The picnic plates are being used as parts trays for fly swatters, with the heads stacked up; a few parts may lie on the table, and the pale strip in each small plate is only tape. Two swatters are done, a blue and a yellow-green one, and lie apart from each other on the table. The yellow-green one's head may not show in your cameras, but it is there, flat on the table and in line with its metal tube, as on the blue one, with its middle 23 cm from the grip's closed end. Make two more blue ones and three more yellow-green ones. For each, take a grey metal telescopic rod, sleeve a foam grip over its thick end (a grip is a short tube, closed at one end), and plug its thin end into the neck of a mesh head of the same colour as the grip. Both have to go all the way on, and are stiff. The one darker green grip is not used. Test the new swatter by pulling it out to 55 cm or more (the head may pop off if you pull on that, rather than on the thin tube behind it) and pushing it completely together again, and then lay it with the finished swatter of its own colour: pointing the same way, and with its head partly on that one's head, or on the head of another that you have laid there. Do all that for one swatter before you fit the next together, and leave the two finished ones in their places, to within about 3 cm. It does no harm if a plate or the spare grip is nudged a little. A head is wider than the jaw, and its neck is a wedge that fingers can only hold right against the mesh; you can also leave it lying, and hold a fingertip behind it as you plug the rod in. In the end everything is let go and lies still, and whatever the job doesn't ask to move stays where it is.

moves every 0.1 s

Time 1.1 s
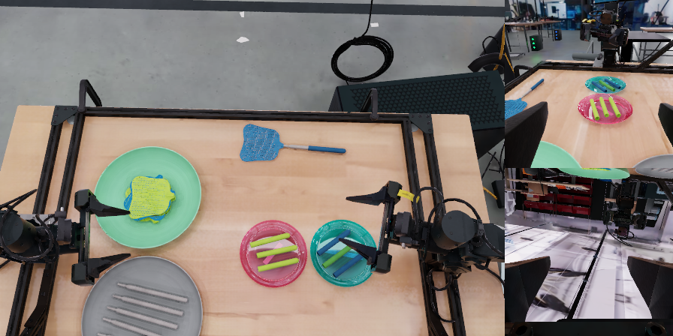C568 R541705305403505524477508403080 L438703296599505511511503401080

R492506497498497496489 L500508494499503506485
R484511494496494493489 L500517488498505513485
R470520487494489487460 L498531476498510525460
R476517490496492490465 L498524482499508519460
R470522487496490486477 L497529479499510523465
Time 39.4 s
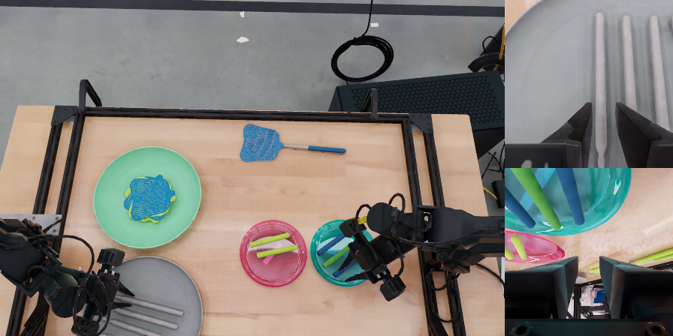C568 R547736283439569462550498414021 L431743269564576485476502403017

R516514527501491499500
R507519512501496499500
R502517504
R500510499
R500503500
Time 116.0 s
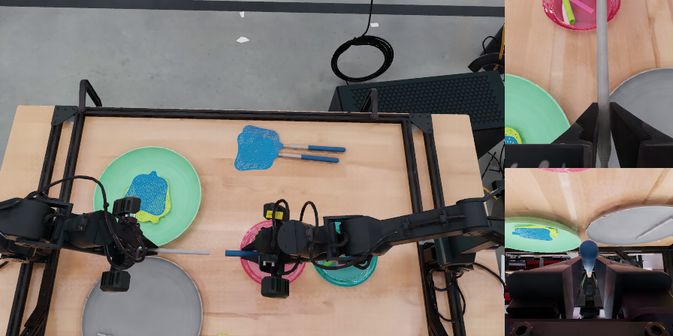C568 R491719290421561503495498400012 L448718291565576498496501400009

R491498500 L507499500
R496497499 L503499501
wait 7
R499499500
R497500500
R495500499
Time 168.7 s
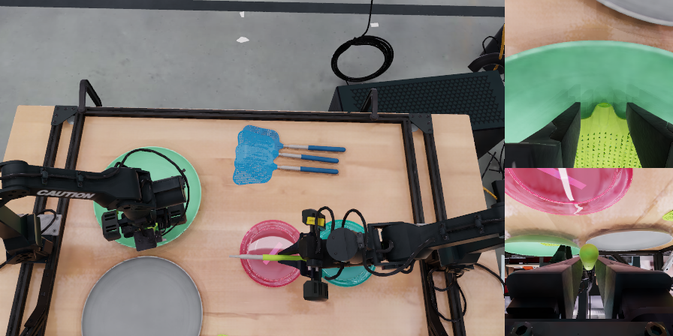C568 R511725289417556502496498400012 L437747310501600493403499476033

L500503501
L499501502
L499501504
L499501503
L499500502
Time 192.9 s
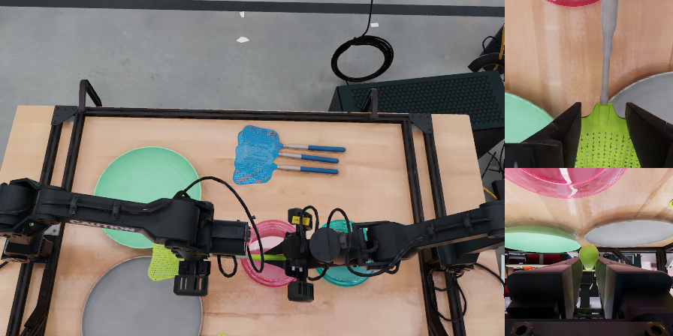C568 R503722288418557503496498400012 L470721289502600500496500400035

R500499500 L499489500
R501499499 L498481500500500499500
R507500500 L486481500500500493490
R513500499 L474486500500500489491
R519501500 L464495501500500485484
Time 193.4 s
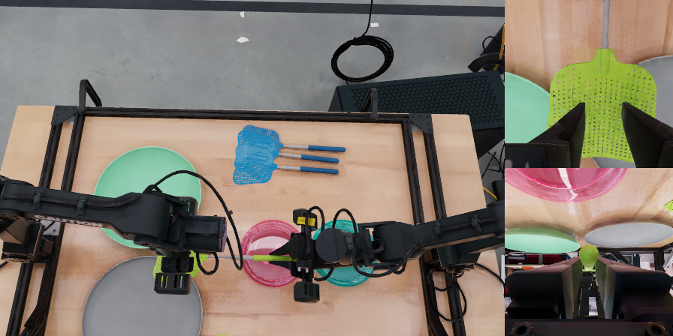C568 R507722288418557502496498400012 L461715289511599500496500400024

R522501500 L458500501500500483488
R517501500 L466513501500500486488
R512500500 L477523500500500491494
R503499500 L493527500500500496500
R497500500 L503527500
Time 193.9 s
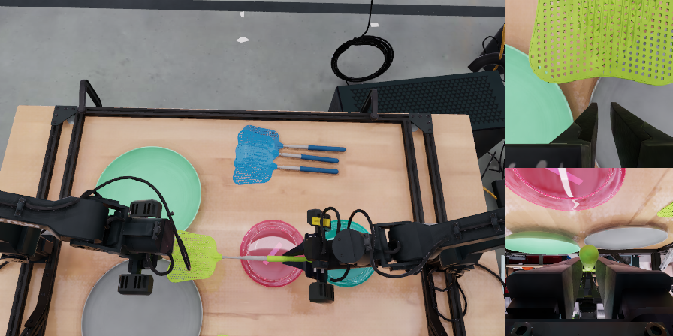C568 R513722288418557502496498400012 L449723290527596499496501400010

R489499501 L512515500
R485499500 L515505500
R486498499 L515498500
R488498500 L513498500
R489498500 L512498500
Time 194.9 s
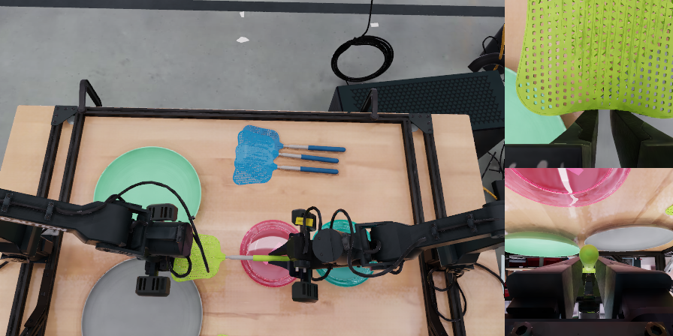C568 R506723288419559503496498400012 L455727290524597500496501400010

R497496500 L505496500
R497496500 L505496500
R497495499 L506496499500500497500
R498496500 L506496500500500497500
R497496500 L505496500
R497496500 L505496500
R497495500 L505496500
R497495500 L505496500
R498496500 L501495500
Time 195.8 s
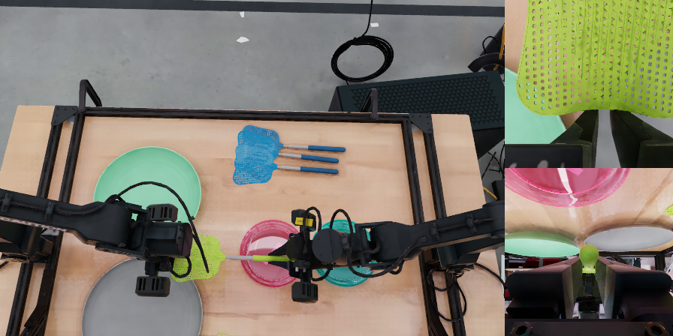C568 R506723288419559502496498400012 L455727289525597499496500400009

R499495500 L497495500
R500496500 L494485500
R500497500 L491476500
R496499500 L500471500499500502505
R491499500 L509472500500500505505
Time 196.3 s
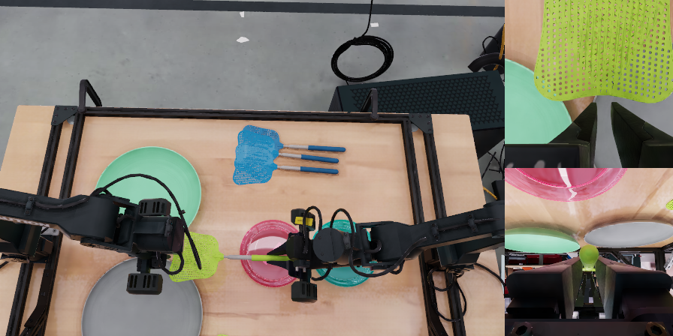C568 R504722288418557502496498400012 L454717290526597499496500400012

R483498500 L524481500500500510514
R478499500 L533492500500500514511
R477498500 L534500500500500514516
R478498500 L532504500500500513511
R486499501 L521512499500500509506
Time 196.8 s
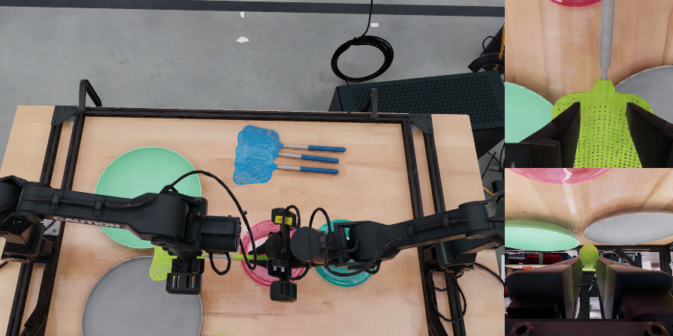C568 R494721288418557503495498400012 L469716289504600500497500400034

R493499500 L511517499500500504500
R498500500 L504515500
L502510500
L501504500
hold
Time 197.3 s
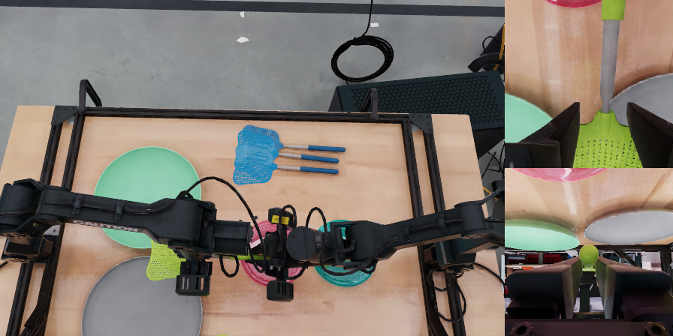C568 R493721289418557503495498400012 L470722289501600500497500400034

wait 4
L499499500
L497500499
L495501499
L495500499
L497500499500500500489
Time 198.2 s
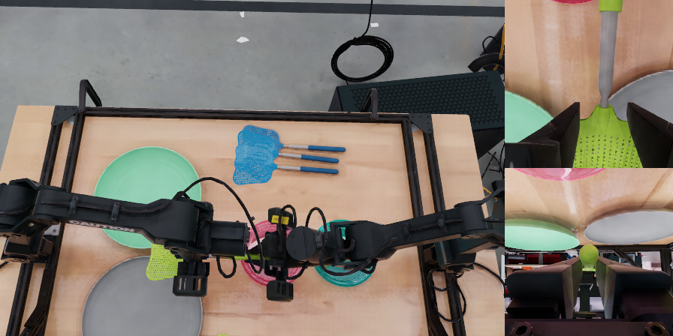C568 R493721289418557503496498400012 L469721289502600500496500400032

L499500500500500500489
L499500500500500500493
L499500500500500500495
L499500500500500500495
L499500500500500500495
R502500499 L499500500500500500505
R503499500
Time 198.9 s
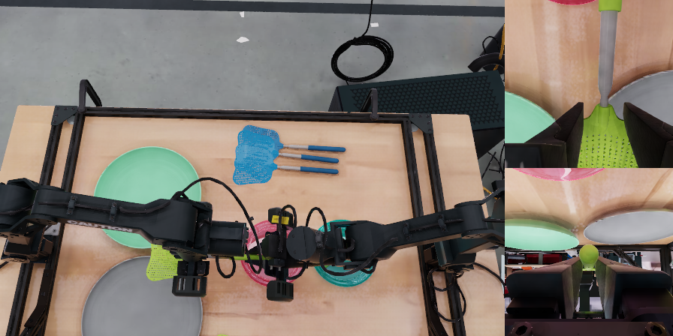C568 R494721288418557502496498400012 L469721289503600500496500400029

R509500499
R515501500
R518501500
R518501499
R515501500
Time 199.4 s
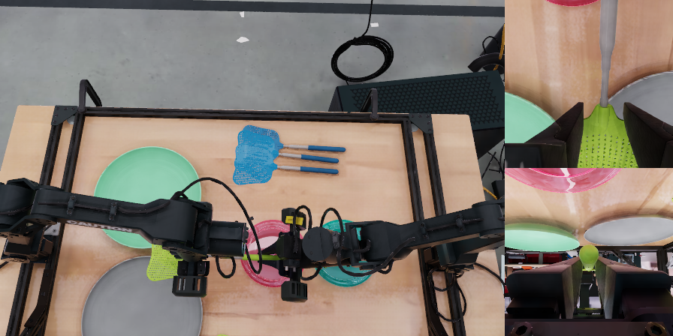C568 R501721288418557502496498400012 L469721289503600500496500400029

R511500500
R506500500
hold
hold
hold
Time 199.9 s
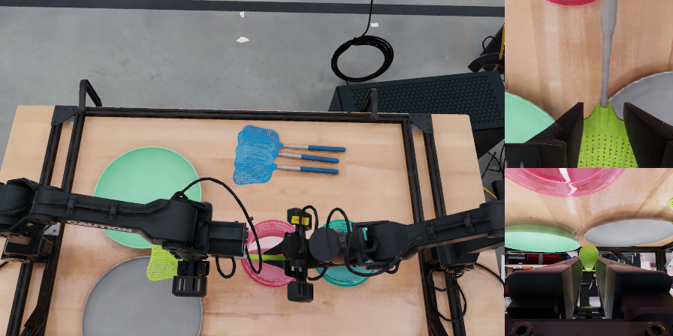C568 R503721288418557502496498400012 L469721289503600500496500400029

L501500500500500500514
L501500500500500500505
L504500500500500498500
L507501500500500497492
L510502500500500497488
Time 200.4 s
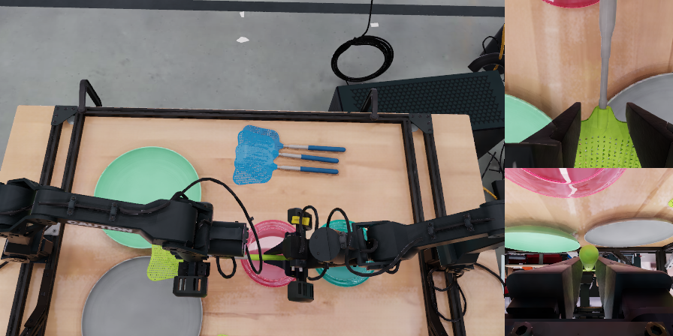C568 R503721288418557503496498400012 L470722289504600500496500400030

L513502500500500495490
L510501500500500496473
L505501500500500498477
L503500501500500499489
L501500501
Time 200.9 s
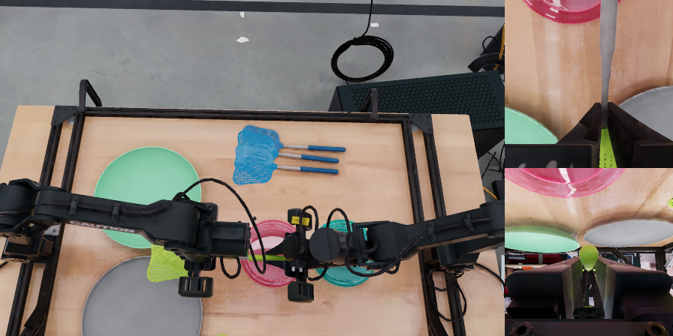C568 R503721288418557502496498400013 L473722289508600500496500400005

R507500499 L493500500
R514501500 L487501500
R525502500 L475502500
R533502500500500498490 L467503501
R537503500 L463504501
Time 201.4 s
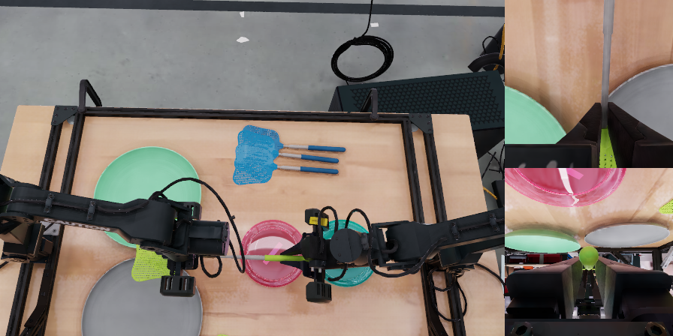C568 R513721288418557502496498400013 L463722289510600500496500400005

R538503500 L462503500
R539503500 L461503501
R539503500 L461503501500500501496
R537503500500500498490 L463502501
R535503500 L465502500
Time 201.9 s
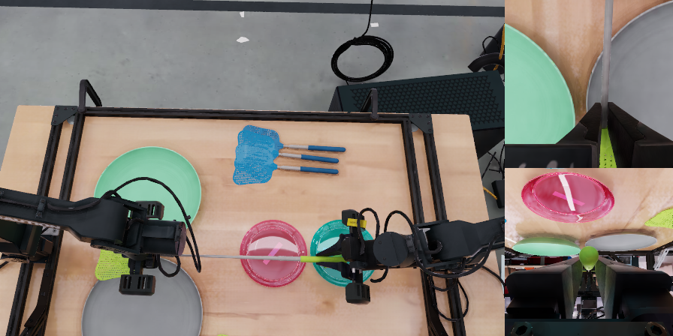C568 R532721287418557502496498400013 L444723290510600500496500400005

R527503500 L474501500
R519503500 L482501501
R509503501 L492501500
R503503500 L497500500
R501502500
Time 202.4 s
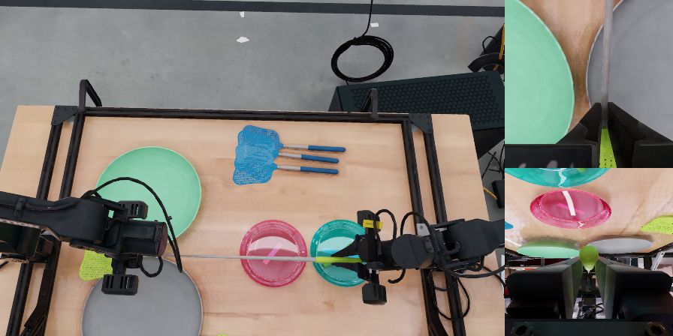C568 R538721287418558502496498400013 L438723290509600500496500400005

R501502500
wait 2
R494501501 L507500500
R488501501 L513500500
R475498501 L522499500
R466498500 L534498499
R462498500 L538498499
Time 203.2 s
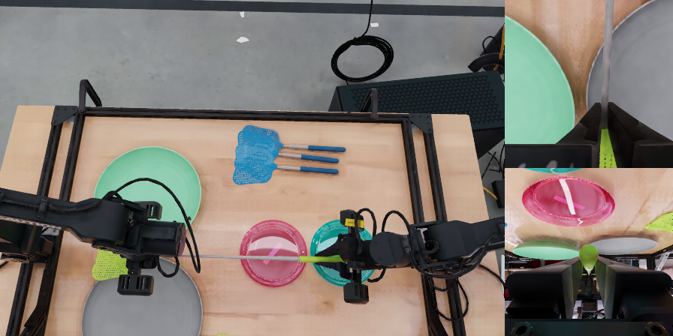C568 R528722287419559502496498400012 L446723290506600500496500400005

R462499500 L538498499
R461498500 L539497499
R461497500 L539497500
R462497500 L537497499
R464498500 L536497499
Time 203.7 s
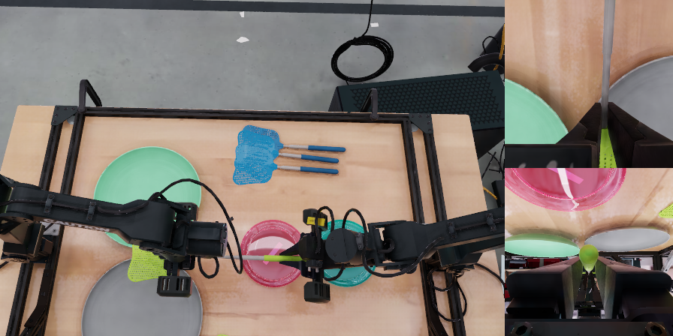C568 R510722288419559502496498400012 L464723289507600500496500400005

R471497500 L529498500
R478497501 L522499500
R488499500 L512495500500500499515
R494498500 L506490500500500499515
R501500500 L497480500500500497511
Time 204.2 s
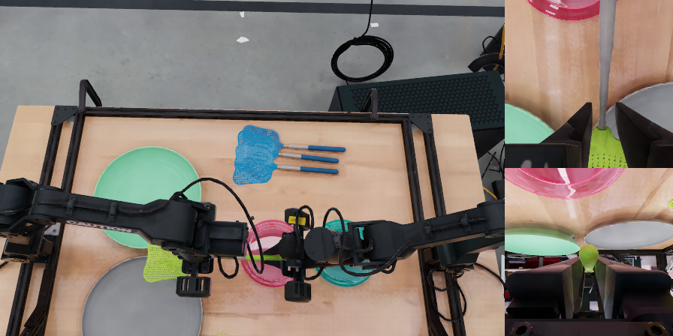C568 R502722288419559502495498400012 L472720289508600500496500400018

R504499500 L488472501500500496500
R511500499 L470481501500500493500
R516499499 L455494500500500490500
R520500499 L449505501500500489492
R520500500 L452506500500500489492
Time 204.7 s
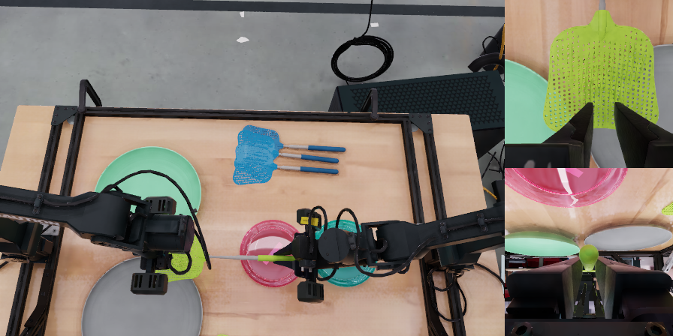C568 R509722288419559502496498400012 L453715289522597499496500400014

R513499500 L467519500500500492495
R506500500 L482531500500500496500
R497499500 L499527500
R492499500 L508519500
R487499500 L514508500
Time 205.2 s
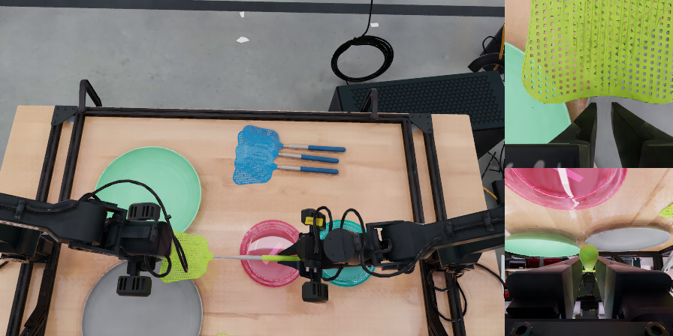C568 R510722288419559503496498400012 L448725289527596499496500400011

R485498501 L515503500
R486498500 L515498500
R487496500 L513498500
R490497500 L511499500
R491498500 L510499500
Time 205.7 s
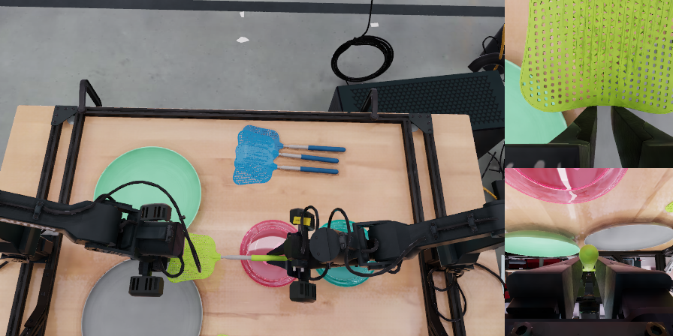C568 R504722288420560502496498400012 L453726289526596499496500400011

R493498499 L508498499
R494498500 L507498500
R495496500 L506498500
R497496500 L505497500
R497495500 L505496499
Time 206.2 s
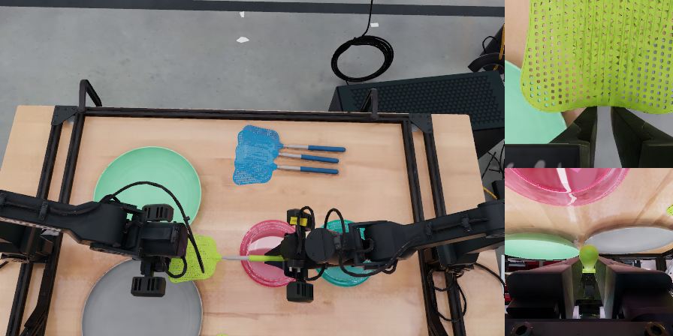C568 R504723288421561502496498400012 L453727289524597499496500400011

R497495500 L505497500
R497494500 L505497500
R497495500 L505497500
R497496500 L505497500
R497495500 L505497499
R497494499 L505497500
R497495500 L505496499500500497500
R497495500 L505497500
R497494500 L505496500
R496495500 L505497500
R497495500 L506496500
R498495500 L499497500
R499495500 L495497500
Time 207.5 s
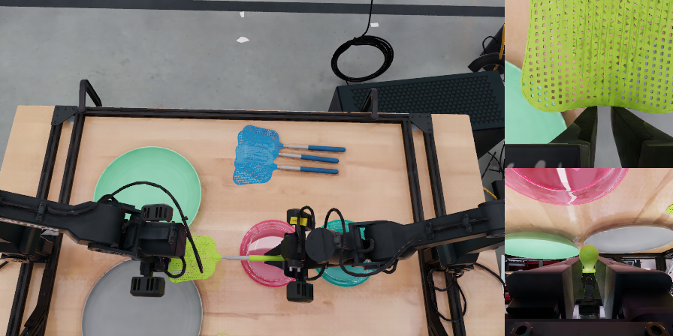C568 R503723288420560502496498400012 L453726289526597499496500400011

R503499489500500503490 L483490500
R509506479 L471484501
R516515462499499502490 L463472506500500488526
R520520451 L462463511500500476526
R524522446499500502490 L469463514499500468520
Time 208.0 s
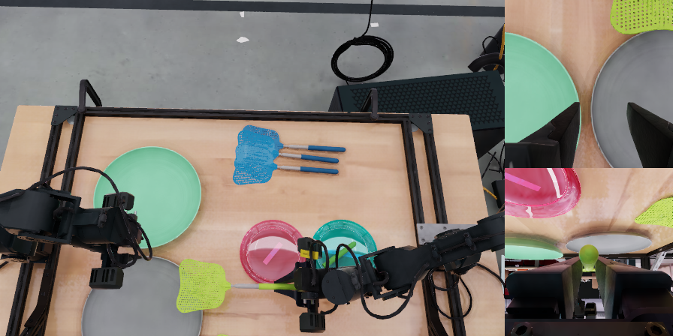C568 R510728272418557501497498400012 L438714292548588499497500400036

R526523446 L475468515500500466506
R528523447499500502490 L486481509500500478500
R528523447499499502490 L495492503500500490500
R525524456 L500497500
R522526462499500502490
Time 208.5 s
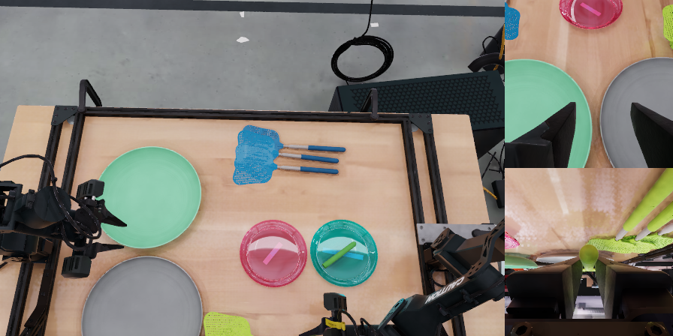C568 R522740247417555501498499400012 L433707296569572498497501400040

R513528479
R505528491
R500520499
R500511499
R500504499500500500514
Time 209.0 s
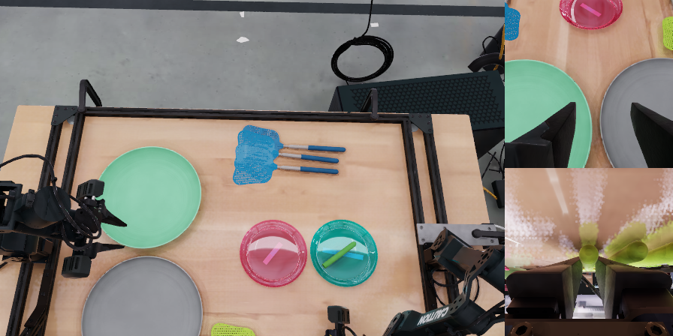C568 R525750244416554501498498400013 L433707296570572498497501400040

R499501499500500500509
R499499499500500500507
hold
hold
hold
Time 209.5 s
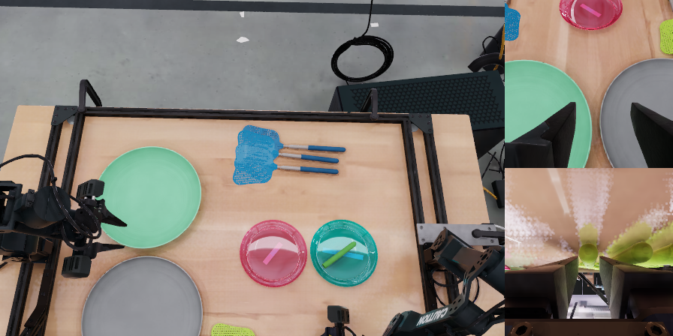C568 R524750244416554502497499400021 L433707296570572498497501400040

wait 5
R500493500
R501486500
R501472504
R501463507
R505461525500500498508
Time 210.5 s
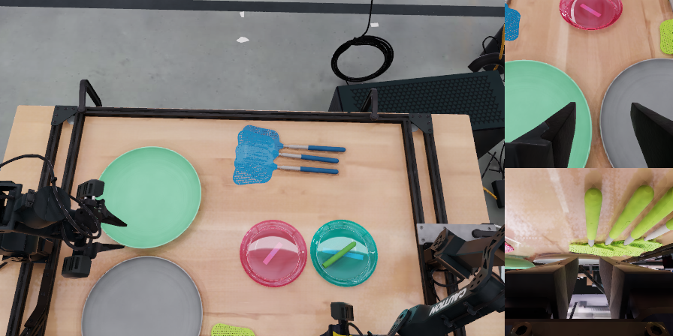C568 R525738246416554501497498400022 L433707296570572498497501400040

R510463541500500496508
R515466555501500494514
R518466559501500493510
R521466560501501493508
R523466560501501493500
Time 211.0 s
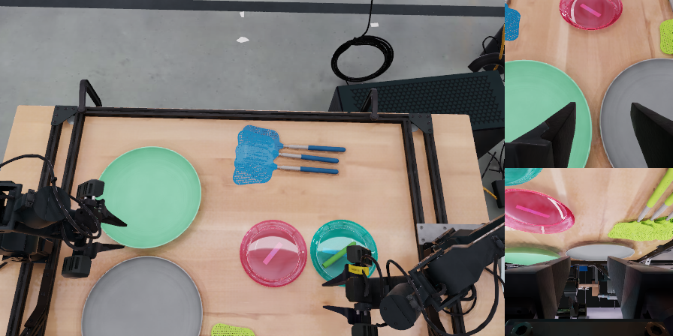C568 R534721272423564502496498400039 L433707296570572498497501400040

R526465557501500493500
R528465556501500493500
R523473542501500495500
R516481529500500497500
R507491513
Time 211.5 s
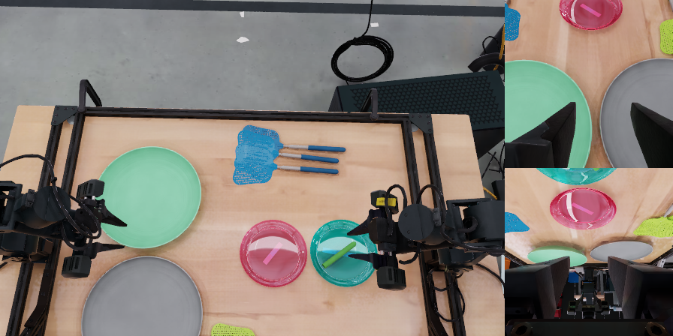C568 R545707292429570501496498400039 L433707296570572498497501400040

R502496505
hold
hold
hold
hold
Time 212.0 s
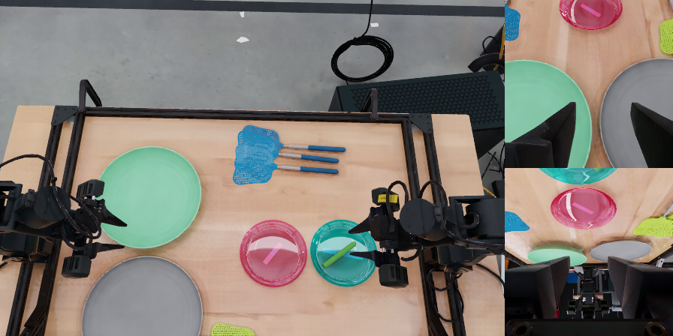C568 R545707293429570501496498400039 L433707296570572498497501400040

hold
hold
hold
hold
hold
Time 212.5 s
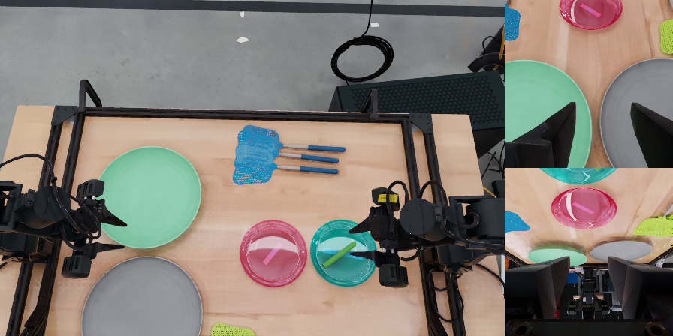C568 R545707293429570501496498400039 L433707296570572498497501400040

hold
hold
hold
hold
hold
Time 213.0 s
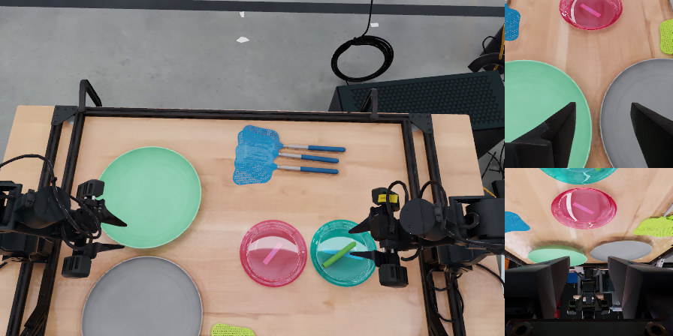C568 R545707293429570501496498400039 L433707296570572498497501400040

done
